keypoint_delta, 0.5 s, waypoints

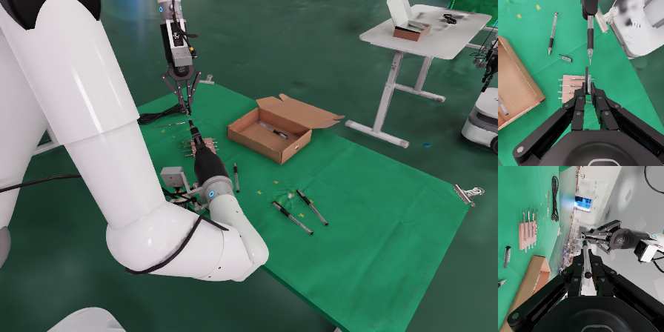R -150 490 748, -33 0 94, -19 -98 -7, 8. L -188 485 870, 11 94 -33, -95 0 -31, 10. Camera 663, 0 63 77, 100 0 0

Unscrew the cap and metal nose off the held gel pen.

R515501458496493498507508502 L499500500510501504491501498
